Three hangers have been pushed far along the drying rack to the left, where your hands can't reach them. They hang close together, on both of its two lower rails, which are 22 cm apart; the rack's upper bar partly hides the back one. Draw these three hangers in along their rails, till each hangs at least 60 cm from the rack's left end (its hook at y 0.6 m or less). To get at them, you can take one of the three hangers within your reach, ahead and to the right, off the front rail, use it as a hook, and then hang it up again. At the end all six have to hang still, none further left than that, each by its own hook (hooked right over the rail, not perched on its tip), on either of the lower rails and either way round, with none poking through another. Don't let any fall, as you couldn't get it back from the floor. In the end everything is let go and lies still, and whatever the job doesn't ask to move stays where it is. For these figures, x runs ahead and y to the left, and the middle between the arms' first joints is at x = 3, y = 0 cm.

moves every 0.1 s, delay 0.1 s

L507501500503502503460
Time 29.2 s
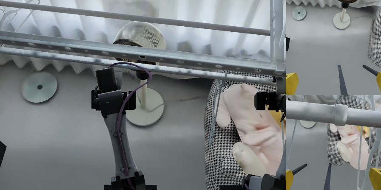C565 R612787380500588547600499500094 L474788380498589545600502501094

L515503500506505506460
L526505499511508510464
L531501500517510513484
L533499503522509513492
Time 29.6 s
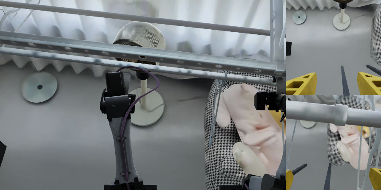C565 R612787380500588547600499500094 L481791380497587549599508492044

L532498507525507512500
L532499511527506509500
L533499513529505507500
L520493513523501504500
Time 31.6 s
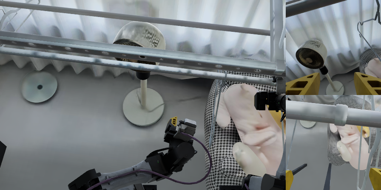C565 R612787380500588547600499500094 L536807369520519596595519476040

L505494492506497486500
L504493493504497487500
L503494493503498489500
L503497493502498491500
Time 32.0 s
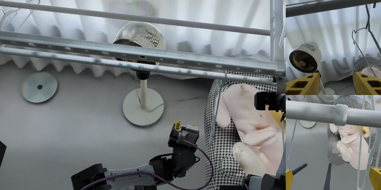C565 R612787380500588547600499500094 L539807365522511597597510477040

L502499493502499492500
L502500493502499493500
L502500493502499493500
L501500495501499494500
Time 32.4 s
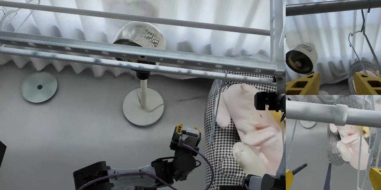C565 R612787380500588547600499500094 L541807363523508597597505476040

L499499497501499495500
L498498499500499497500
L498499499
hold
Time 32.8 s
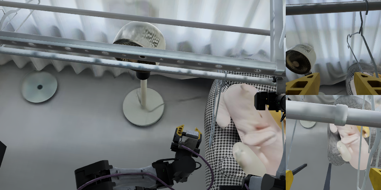C565 R612787380500588547600499500094 L542807362524507597597502476040

hold
hold
hold
hold
hold
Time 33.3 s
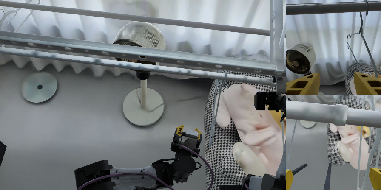C565 R612787380500588547600499500094 L541807362523507597597501476040

hold
hold
hold
hold
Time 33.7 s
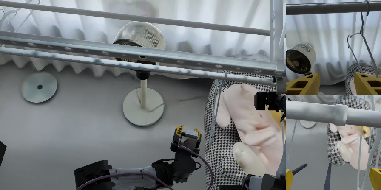C565 R612787380500588547600499500094 L541807362523507597597501477040

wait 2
L514504498498501500505
L527508496496502501500
L539512494494502502500
L543513493494501501500
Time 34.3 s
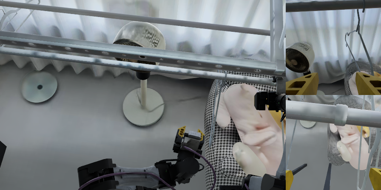C565 R612787380500588547600499500094 L546809361524509597597502475044

L541514493494500499500
L529509496495499498500
L524516498495498498500
L522523500495497498500
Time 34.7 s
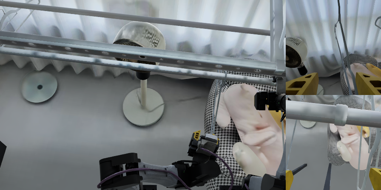C565 R612787380500588547600499500094 L558815359526516595596503473044

L526531500495496499500
L519537503495497499500
L511535506496497498500
L505532509497497497500
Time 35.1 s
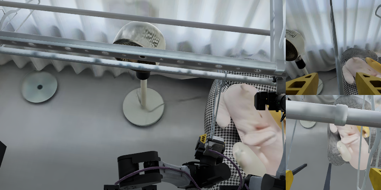C565 R612787380500588547600499500094 L565825359524522595597505475044

L504522507498498496500
L502521508499499496485
L502519507499500496485
L502520507499500498491
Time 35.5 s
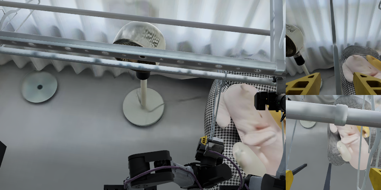C565 R612787380500588547600499500094 L566833360522523595597503476035

L503518506
L503514506
L502513505
L500513505
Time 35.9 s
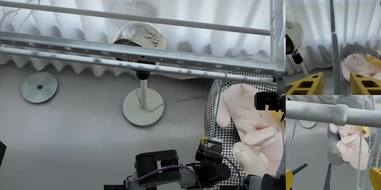C565 R612787380500588547600499500094 L567837361523523595597501476030

L500512505
L500513505
L500512505
L500510504
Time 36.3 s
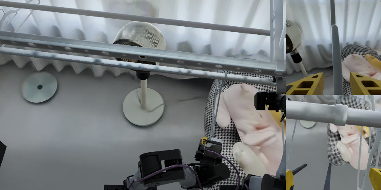C565 R612787380500588547600499500094 L567840362523523595597500477030

L499507503
L499506503
L498506503
L498506503
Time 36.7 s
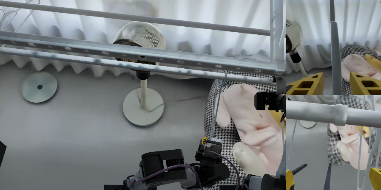C565 R612787380500588547600499500094 L567841362523523595597499476030

L498507503
L498506503
L498506503
L498507503
L498507503
L498507503
L498507503
L498507503
L498506502
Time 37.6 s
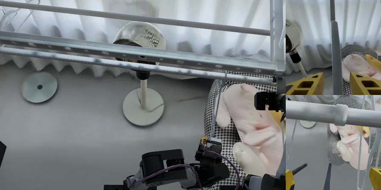C565 R612787380500588547600499500094 L567841362523523595597500476030

L500503501
hold
hold
hold
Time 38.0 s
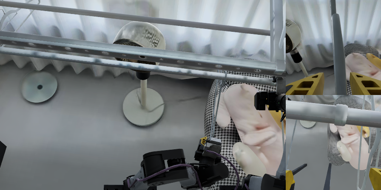C565 R612787380500588547600499500094 L567842363523524594597501476030

L500500500500500500470
L500500500501500499470
L500499501501500499488
L500499500500500500495
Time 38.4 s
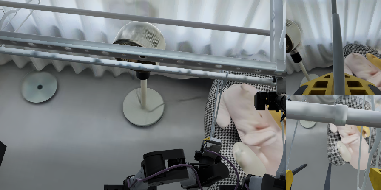C565 R612787380500588547600499500094 L567842363523523594597501476006

L500499500500500500495
L500499500500500500495
L501492501501500499495
L503485502
L505476505502499497495
L508467507503499494495
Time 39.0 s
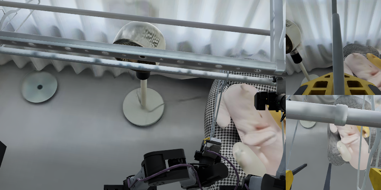C565 R612787380500588547600499500094 L567842363523523594597502476006

L511463511504498492495
L512464513503498491495
L513469518502498493495
L514473521501498495495
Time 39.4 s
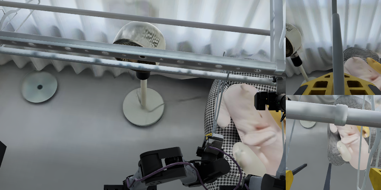C565 R612787380500588547600499500094 L569836367522521595598500478006

L512479529500498496495
L509486535498498498495
L501488539497496491495
L496489540497496485495
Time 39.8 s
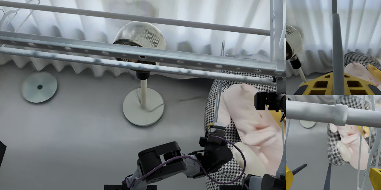C565 R612787380500588547600499500094 L570832376519521596598496482006

L498491526498498486495
L493490522498497481495
L488488520498495476495
L480488520498494471495
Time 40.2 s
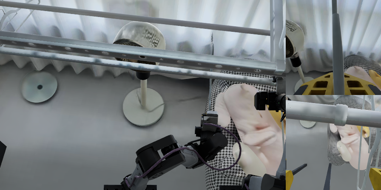C565 R612787380500588547600499500094 L565832386515523596598486488006

L472487519498492469495
L471483514499493466495
L474476511501493464495
L473473509503493463495
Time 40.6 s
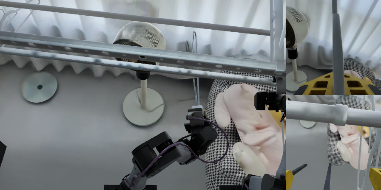C565 R612787380500588547600499500094 L555835392511525596594465498006

L472474508503493464495
L469475507503494464495
L468474506504494464495
L467473505505493464495
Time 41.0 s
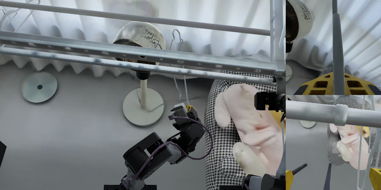C565 R612787380500588547600499500094 L543833394508522597580441507006

L466473505506493465495
L464472504507493466495
L462472504508493467495
L474474503507496474495
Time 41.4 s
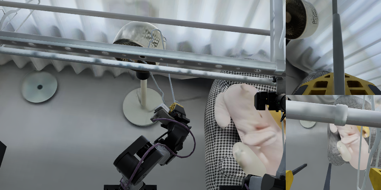C565 R612787380500588547600499500094 L529830395503519598560421513006

L475474502508496476495
L472475502509496476495
L471477501509496478495
L467476502510494479495
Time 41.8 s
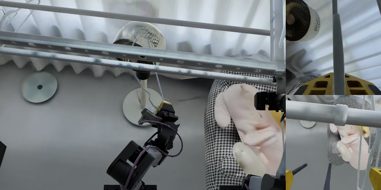C565 R612787380500588547600499500094 L518827396499515599543411514006

L467473502511495480495
L464472502511494480495
L462472502512493482495
L463474502512493484495
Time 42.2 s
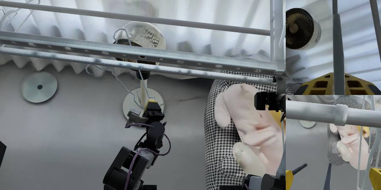C565 R612787380500588547600499500094 L504824397490510599527405513006

L463476502512493486495
L476478501510496489495
L476476503511496490495
L472475504511495491495
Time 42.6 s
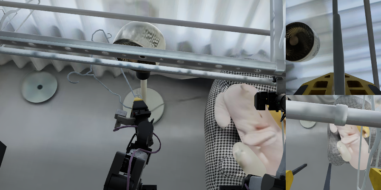C565 R612787380500588547600499500094 L491822397480507598516402510006

L462475505511493491495
L474476504510495493495
L476474505511496494495
L473472507511496495495
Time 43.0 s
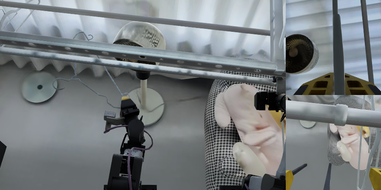C565 R612787380500588547600499500094 L479821398470506595510401509006

L464470509512493495495
L474471508512495496495
L477472510511497497495
L473473511510496498495
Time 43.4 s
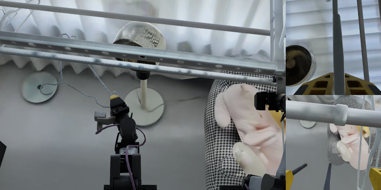C565 R612787380500588547600499500094 L468820398461504592506400507006

L463470512511494498495
L474473510510496499495
L475474511509497499495
L472474512509497500495
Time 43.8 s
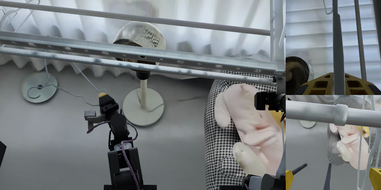C565 R612787380500588547600499500094 L457818400453503588504400506006

L463472514509495500495
L472475511508497500495
L475477512508499501495
L472479514507499501495
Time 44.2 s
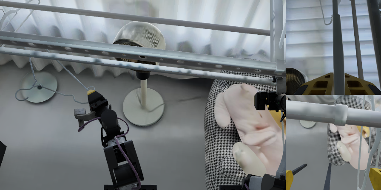C565 R612787380500588547600499500094 L445816402447502585502400504006

L463479515506497501495
L473477512507498501495
L474477513507500502495
L471480515506501502495
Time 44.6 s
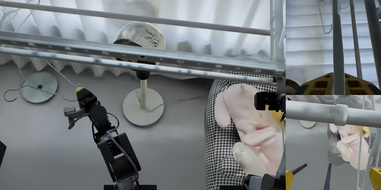C565 R612787380500588547600499500094 L434815404442501582502400503006

L462482517505500502495
L473480514506500502495
L475480515506502502495
L473482517506503502495
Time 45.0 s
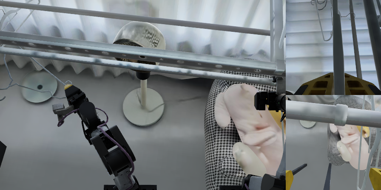C565 R612787380500588547600499500094 L423815407440501580502400503006

L464482520505503502495
L472483515505503502495
L476482516505504502495
L478482517506505503495
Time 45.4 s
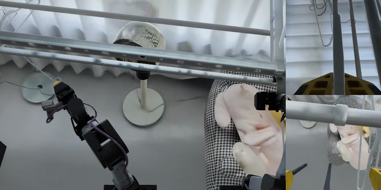C565 R612787380500588547600499500094 L411815410439501580501400502006

L475483518506505503495
L477483516505504503495
L484482513505504503495
L488480512506504504495
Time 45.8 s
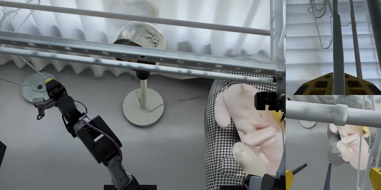C565 R612787380500588547600499500094 L403815414441500581501400501006

L490480510506503504495
L491480508506502504495
L492479507506502504495
L492478507506502504495
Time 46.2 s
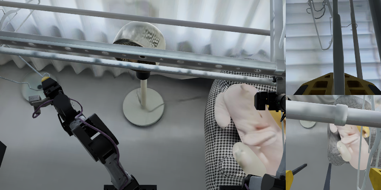C565 R612787380500588547600499500094 L400815415442499581502400500006

L491478507506502505495
L491478507506502504495
L494480506505501504495
L497480506505501504495
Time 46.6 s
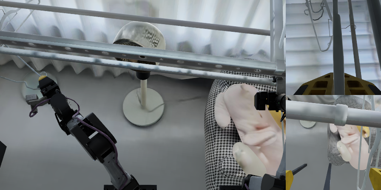C565 R612787380500588547600499500094 L397815416442498581503400499006

L499480505505502504495
L499481505505502504495
L500481505505502504495
L499480504505501504495
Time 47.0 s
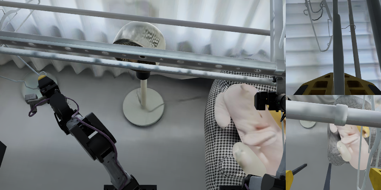C565 R612787380500588547600499500094 L396815417442498582503400499006

L499480504505501504495
L499479504505501504495
L499480504505501504495
L499479504505501504495
L499480504505501504495
L499480504505501504495
L499479504505501504495
L499479504505501504495
L499480504505501504495
L499479504505501504495
L499479504505501504495
L499480504505501504495
L499479504505501504495
L499480504505501504495
L499480504505501504495
L499479504505501504495
L499480504505501504495
L499480504505501504495
L499479504505501504495
L499479504505501504495
L501479506505502504495
L503478508506502504495
L505477510506503504495
L506477511506503504495
L505477511506503504495
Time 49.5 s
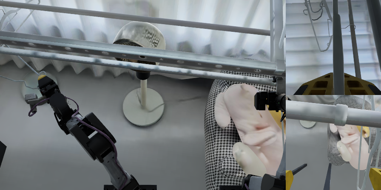C565 R612787380500588547600499500094 L396814417442497582503400499006

L505479511505503504495
L505480509505503504495
L504481508505502504495
L504481507505502503495
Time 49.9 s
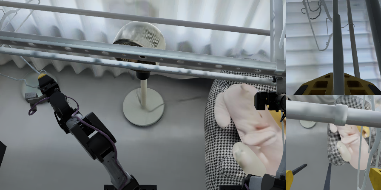C565 R612787380500588547600499500094 L397814418443497582504400498006

L504481507505502503495
L503481507505502504495
L503481507505502504495
L503481507505502504495
L503480507505502504495
L503479507505502504495
L503481505505502503495
L503484504504502503495
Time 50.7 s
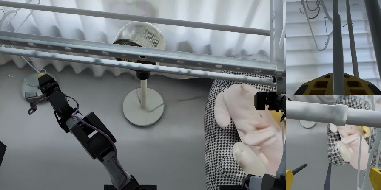C565 R612787380500588547600499500094 L397813419443496582504400498006

L503485504504502503495
L503485504504501503495
L503485504504501503495
L503485504504501503495
L503485503504501503495
L502485503504501503495
L502485503504501503495
L501485502504501503495
L502486502504501503495
L501486502504501502495
L501486502504501502495
L501486502504501503495
L502486502504501503495
L504481504505501503495
L506476506506502504495
L507474512507503504495
L507473517508504505495
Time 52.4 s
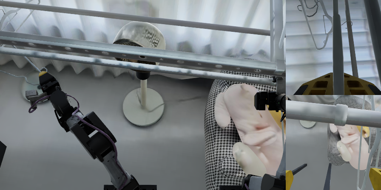C565 R612787380500588547600499500094 L398811421445494583505400496006

L504478522507504504495
L502487524506504503495
L501494525505504503495
L501497525504504503495
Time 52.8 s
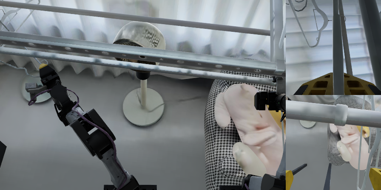C565 R612787380500588547600499500094 L398808427448489584508401492006

L502496525505504503495
L502493525505504503495
L507494519504504503495
L511496512503504502495
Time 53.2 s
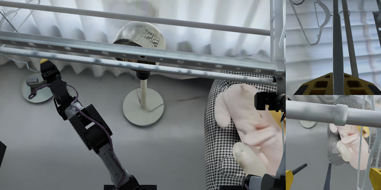C565 R612787380500588547600499500094 L398811435450488586508401491006

L519494501502504501495
L526491495501504501495
L536489486500505500495
L542478480501505500495
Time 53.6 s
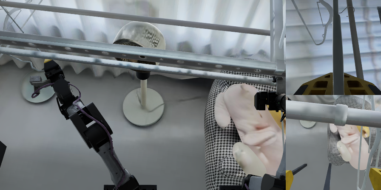C565 R612787380500588547600499500094 L402814436452490587506400493006

L545472477502506501495
L545474477502506500495
L544475477502507501495
L544476477503507501495
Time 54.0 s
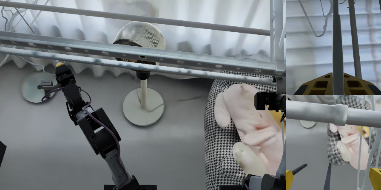C565 R612787380500588547600499500094 L415812430457494590504400495006

L532478484503506501495
L533482486503507501495
L537485485503509501495
L538488485502509501495
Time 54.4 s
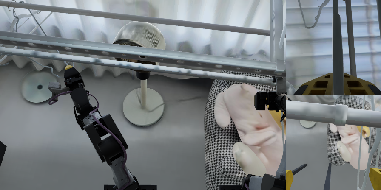C565 R612787380500588547600499500094 L425809425462495592503400495006

L541488485502511501495
L543489485502512500495
L536490487502510500495
L538497490500511499495
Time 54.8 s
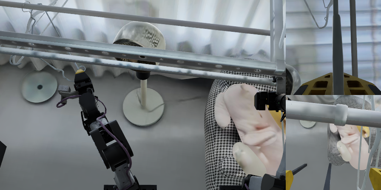C565 R612787380500588547600499500094 L438810421472497596502400497006

L539504493498513498495
L543508493497515498495
L543507494497517499495
L542501495498517500495
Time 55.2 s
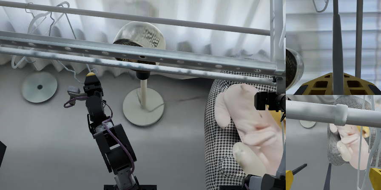C565 R612787380500588547600499500094 L448814420483501598499400501006

L541496495500518500495
L541494494500517500495
L541495493500517500495
L535495493500511500495
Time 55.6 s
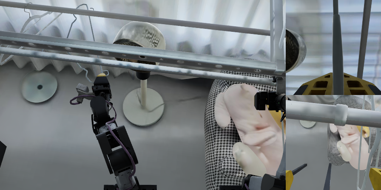C565 R612787380500588547600499500094 L459815420499504600499400504006

L529495494501506501495
L526494493501504501495
L525493493
L522488493502504501495
